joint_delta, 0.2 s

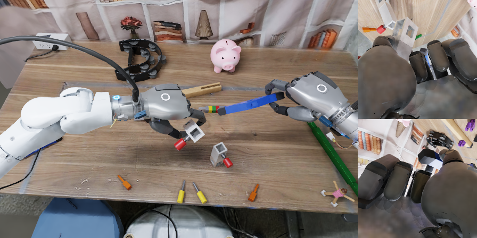R joints -80 -71 14 -108 -30 28 -13, 511 -234 266, 49 42 -76, -72 -30 -63, 18, tips -34 -151 232, -35 -178 232, -9 -140 134, 11 -142 126, 27 -153 114. L joints 27 56 40 -114 32 -32 -14, 436 -25 225, 7 -41 -91, 55 -75 38, 31, tips -40 149 227, -40 189 228, -13 148 138, 9 151 137, 24 157 119. Camera 111 -3 786, 53 2 -85, 3 -100 0

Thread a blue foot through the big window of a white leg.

R540503474505475531496482 L453472521539507449486469
